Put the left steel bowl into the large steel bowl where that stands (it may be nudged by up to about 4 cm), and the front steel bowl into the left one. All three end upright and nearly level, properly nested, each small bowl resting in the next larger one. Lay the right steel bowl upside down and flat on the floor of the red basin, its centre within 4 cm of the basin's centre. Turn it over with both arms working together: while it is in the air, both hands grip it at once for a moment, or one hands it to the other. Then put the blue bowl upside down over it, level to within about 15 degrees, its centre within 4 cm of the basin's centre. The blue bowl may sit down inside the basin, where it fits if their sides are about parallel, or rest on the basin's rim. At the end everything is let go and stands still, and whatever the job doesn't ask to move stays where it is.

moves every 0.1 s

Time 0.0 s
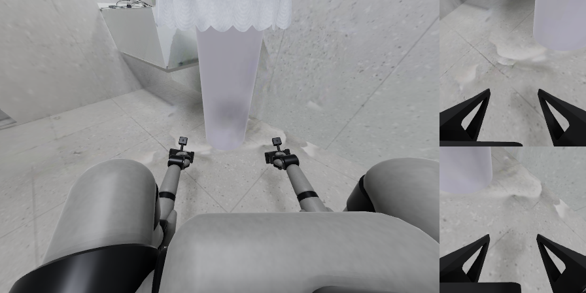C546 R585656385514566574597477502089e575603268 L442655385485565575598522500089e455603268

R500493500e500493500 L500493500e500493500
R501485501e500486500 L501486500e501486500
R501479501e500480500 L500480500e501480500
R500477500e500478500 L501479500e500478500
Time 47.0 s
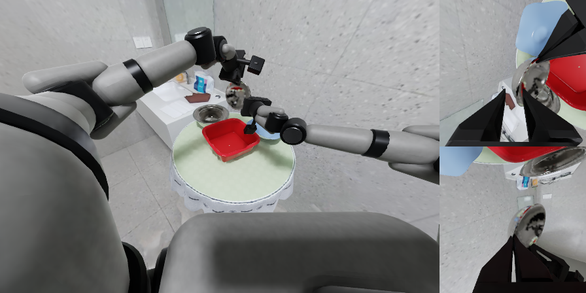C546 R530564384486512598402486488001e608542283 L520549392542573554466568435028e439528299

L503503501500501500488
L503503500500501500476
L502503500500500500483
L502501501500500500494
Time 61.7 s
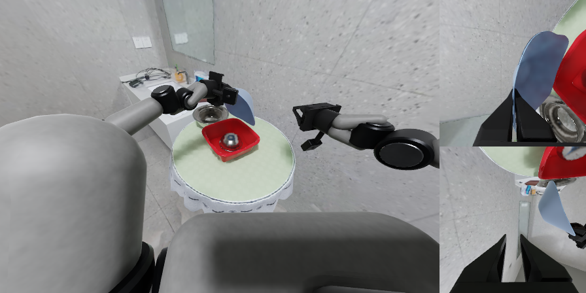C546 R567557353479520596402501479026e613506239 L513552376580520557488598483001e420551281

R506495499 L482514472518511485500
R503495501 L488510480513508489500
R503495501 L491506488508505492500
R503495501 L494500496504502496500
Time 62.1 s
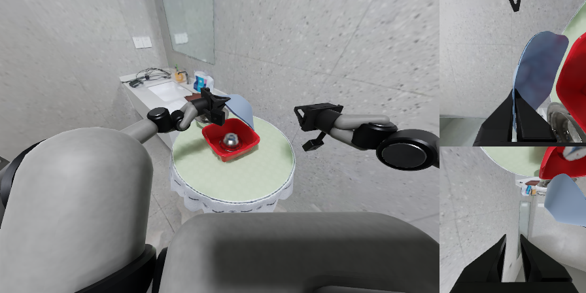C546 R567557353479520596402501479026e613506238 L509556368587499549502600499001e417558275

R503496501 L498499499
R502497501
R501498500 L499498500
L499498501
L500497500
L499498501
L499498501
L500498500
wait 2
L500504500
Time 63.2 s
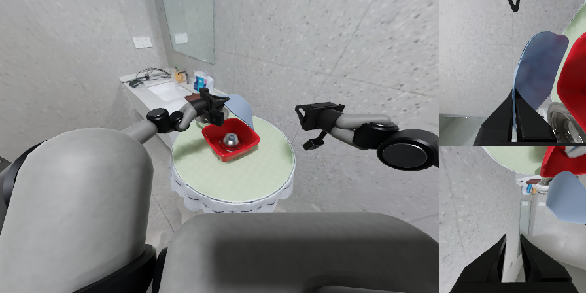C546 R568556353480519596402501479026e613506238 L509556368587498549502600501001e417559275

L500510500
L500523500
L501532500
L502538499499500498500
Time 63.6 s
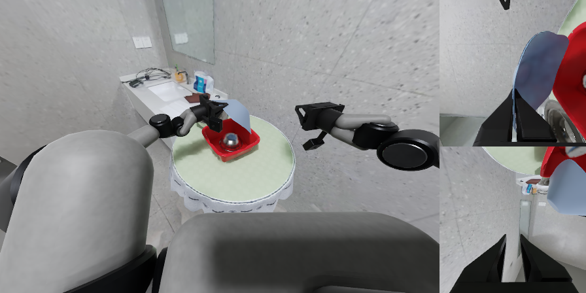C546 R568556353480519596402501479026e613506238 L507564369586497550502600502001e419563275

L502539498e512530495
L502535497e512530494
L501532498
L500524498
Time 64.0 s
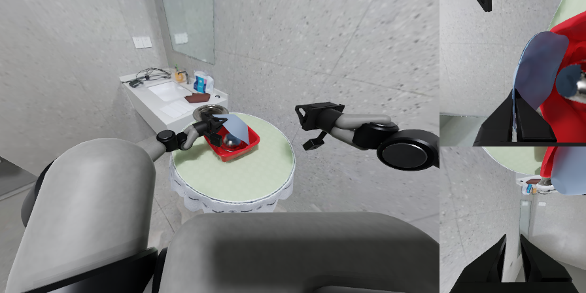C546 R568556353480519596402501479026e613506238 L507580368587497550503600500001e422573273

L500515498
L500509498e507515495
L501505498e507516494
L501505499
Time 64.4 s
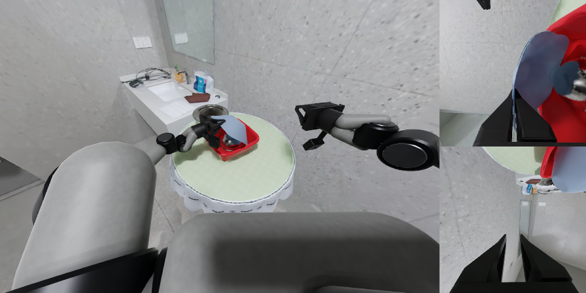C546 R568556353480519596402501479026e613506238 L506581369586495551505600502001e424577271

L504504498
L504503498499501501514
L504503499499501501510
L496511496493501513516
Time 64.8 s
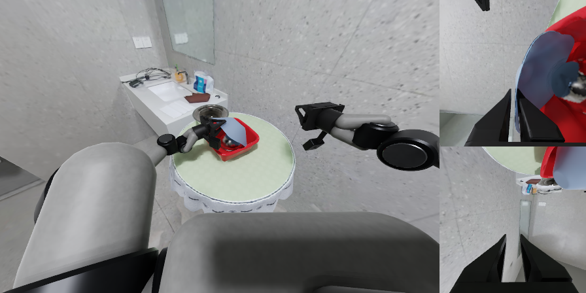C546 R568556353480519596402501479026e613506238 L506583368587498550502600500012e424576271

L489519492487501524508e479472495
L482519491484500531516e475459496
L480517493484499532512
L480516492482500534516
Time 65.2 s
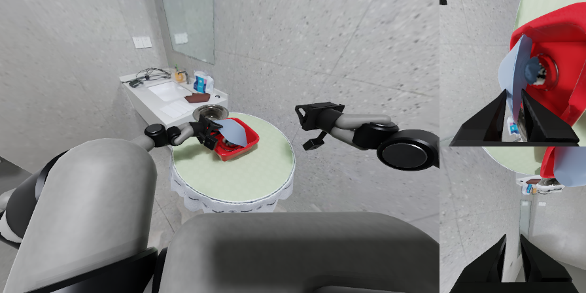C546 R568556353480519596402501479026e613506238 L501590364579541545464591479029e417563271

L482515490481500535511
L484511492480500538500
L487505494480500538500
L493502496483501532489
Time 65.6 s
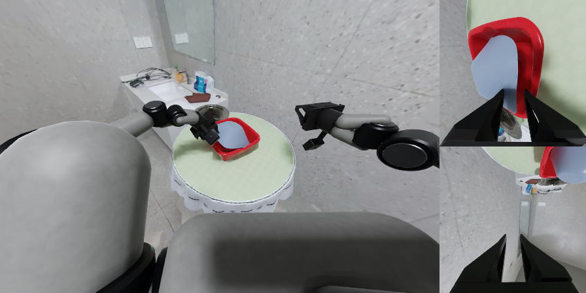C546 R568556353480519596402501479026e613506238 L495595361546585526427553458035e417550277

L498500499486500527489
L501504499489500520478
L505505499492501513486
L502509500495500508490
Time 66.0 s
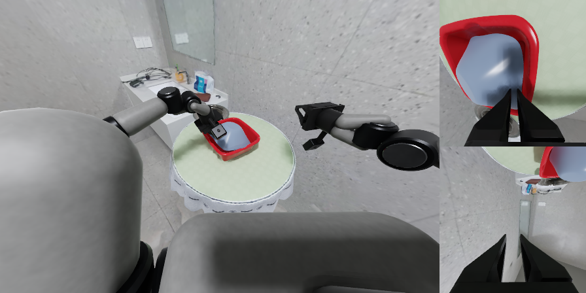C546 R568556353480519596402501479026e613506238 L495597361525596514417529453010e423548285

L500511499497500505500
L499508498498500503500
L499504498
L499502498
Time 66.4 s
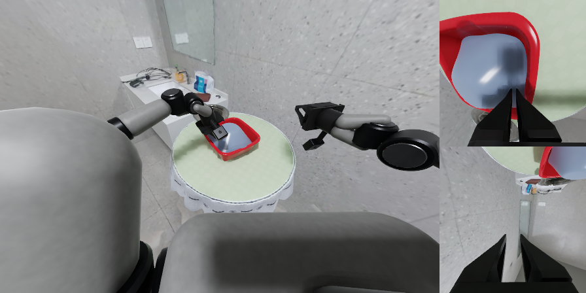C546 R568556353480519596402501479026e613506238 L495598361523596513416526452007e424549287

L499502498
L498502498
hold
hold
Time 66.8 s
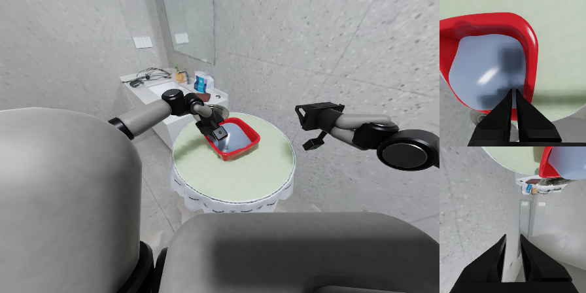C546 R568556353480519596402501479026e613506238 L495599361522597512416525452007e424549287

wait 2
L499496499
L499492499
L496482498
L493472496
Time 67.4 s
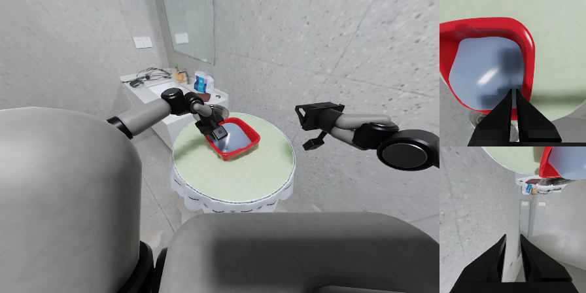C546 R568556353480519596402501479026e613506238 L494597360521597510416524452007e423547286

L487459494501500500530e489465491
L481451494501499500530e487458487
L478449494502499500519
L480455491
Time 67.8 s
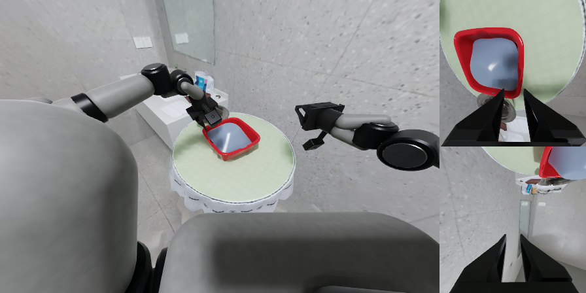C546 R568556353480519596402501479026e613506238 L488579357522597511416525451035e420535282

L484468492
L488479494
L495489496e499484494
L497494498e500488496
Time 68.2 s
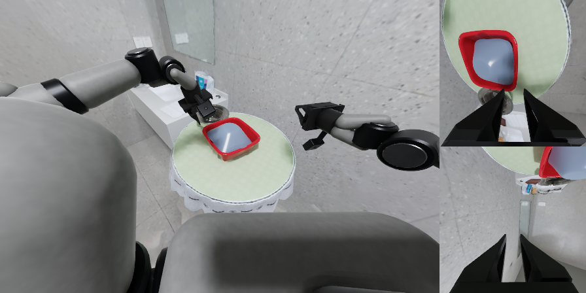C546 R568556353480519596402501479026e613506238 L485573355520597511416523451035e418529279

L499495500
L500495501
L500497500
L501497500
